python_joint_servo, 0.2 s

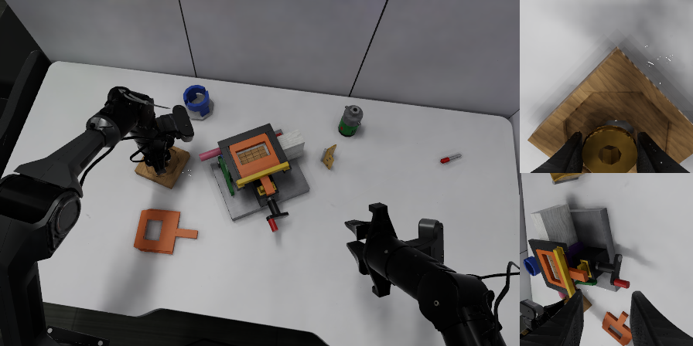R joints 16 70 -46 24 39 67, 284 -178 216, 48 39 -79, -77 -24 -59, 31. L joints -9 128 -96 0 59 52, 444 244 40, 2 0 -100, -87 -50 -2, 36. Camera 101 -46 870, 38 6 -92, 16 -99 0
right.servo_j([0.280, 1.219, -0.805, 0.427, 0.672, 1.176])
right.gripper.move(0.031)
left.servo_j([-0.158, 2.240, -1.676, 0.007, 1.028, 0.906])
left.gripper.move(0.036)

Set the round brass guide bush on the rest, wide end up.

left.servo_j([-0.158, 2.234, -1.666, -0.005, 1.031, 0.913])
left.gripper.move(0.000)
